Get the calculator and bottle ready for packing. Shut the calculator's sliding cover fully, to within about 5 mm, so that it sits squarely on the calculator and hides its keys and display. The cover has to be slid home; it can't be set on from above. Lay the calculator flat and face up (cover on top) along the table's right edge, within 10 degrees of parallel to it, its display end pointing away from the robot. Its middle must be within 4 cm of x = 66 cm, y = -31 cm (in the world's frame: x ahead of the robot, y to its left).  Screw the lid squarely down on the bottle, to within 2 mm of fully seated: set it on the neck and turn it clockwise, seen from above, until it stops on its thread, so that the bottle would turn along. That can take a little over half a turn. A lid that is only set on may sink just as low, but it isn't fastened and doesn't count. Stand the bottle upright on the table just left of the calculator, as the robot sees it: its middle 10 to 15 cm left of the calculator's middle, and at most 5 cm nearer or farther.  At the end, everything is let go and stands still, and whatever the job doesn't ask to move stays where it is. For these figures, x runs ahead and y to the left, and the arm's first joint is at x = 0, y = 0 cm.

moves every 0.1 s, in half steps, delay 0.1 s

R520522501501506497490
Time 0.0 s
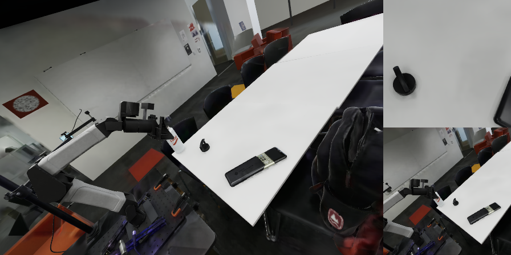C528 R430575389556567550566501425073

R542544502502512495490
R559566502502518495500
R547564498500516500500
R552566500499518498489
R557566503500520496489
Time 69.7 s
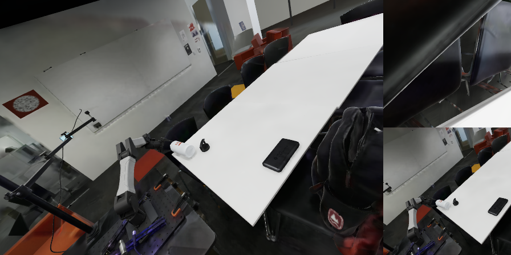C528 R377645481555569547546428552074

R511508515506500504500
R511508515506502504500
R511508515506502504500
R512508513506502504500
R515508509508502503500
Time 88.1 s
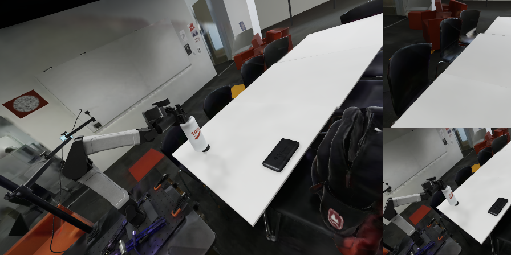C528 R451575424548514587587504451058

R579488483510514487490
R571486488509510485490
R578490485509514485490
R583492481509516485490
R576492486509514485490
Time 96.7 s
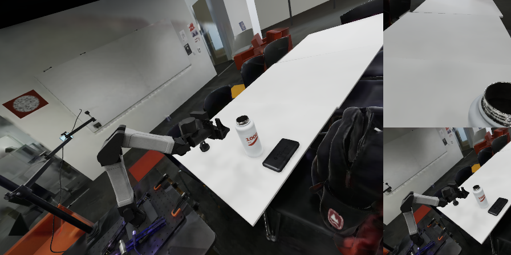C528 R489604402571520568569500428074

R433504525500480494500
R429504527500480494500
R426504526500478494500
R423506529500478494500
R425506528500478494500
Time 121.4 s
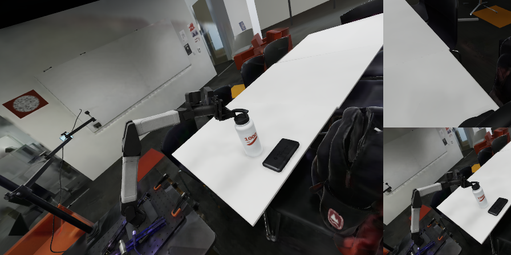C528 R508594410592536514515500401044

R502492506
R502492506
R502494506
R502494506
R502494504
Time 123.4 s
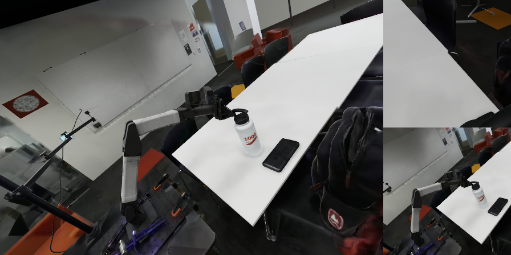C528 R509593410593535513514500401044

hold
hold
R491480495505502496500
R482460492509502490500
R466464490507502491500
R452466487504502494500
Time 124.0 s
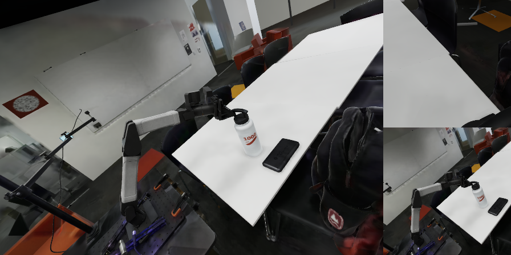C528 R508593411593533513514501401044

R444466484503504497505
R442472479502506499505
R437478472499508503515
R439480467498508505512
R443482467498508505507
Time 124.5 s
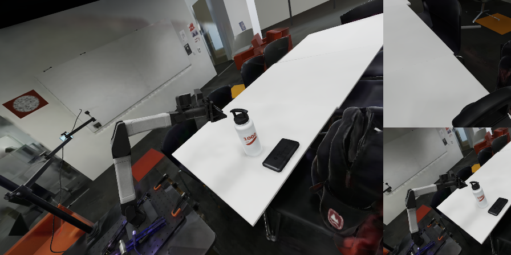C528 R498590411594532515516501401058

R457486470498508505500
R461492473496508506511
R463500474494506507512
R462508475493506509507
R462508477493504509500
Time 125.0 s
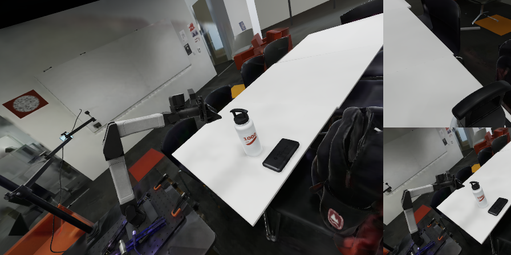C528 R492586410594531515515502401075

R464504476494506507500
R463504474494506507500
R465504473494506507500
R470502475494506507500
R477502475496506506500
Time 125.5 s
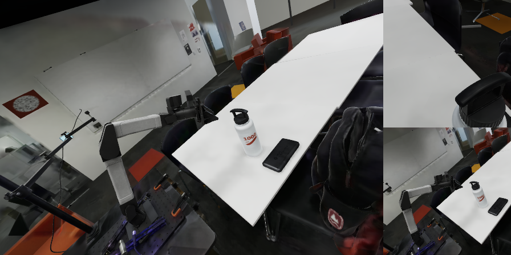C528 R488586411594532516516502401073

R480504473494506507500
R482508473494506507500
R484508472494506507500
R484508472494506507500
R486506477496506506500
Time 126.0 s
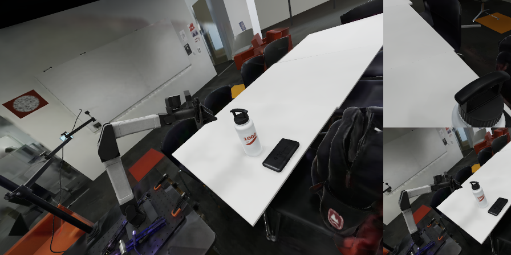C528 R487586410593532515515501401073

R491504484497504503500
R496504491
R500506494
R501506497
hold
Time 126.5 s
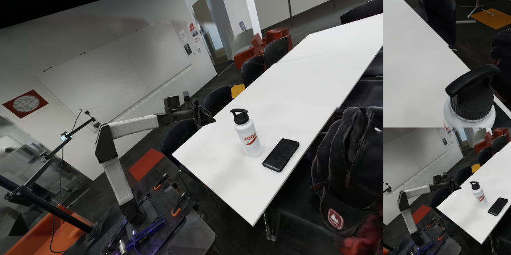C528 R485586407593534513513500401073

hold
hold
hold
hold
hold
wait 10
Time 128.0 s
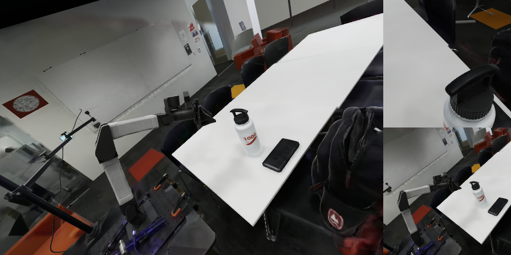C528 R485586407593534513513500401073

hold
hold
hold
hold
hold
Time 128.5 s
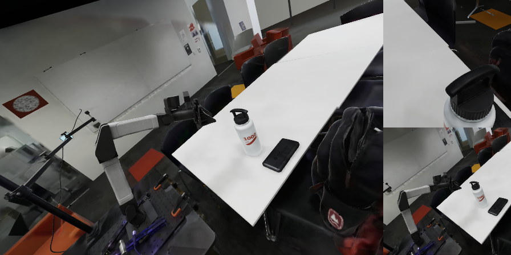C528 R485586407593534513513500401073

hold
hold
hold
hold
hold
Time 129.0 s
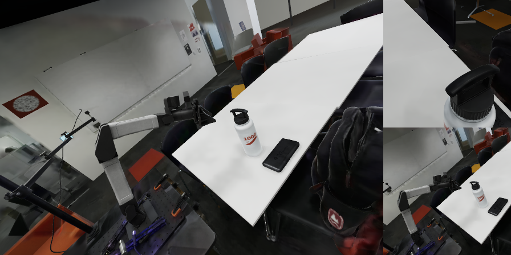C528 R485586407593534513513500401073

done
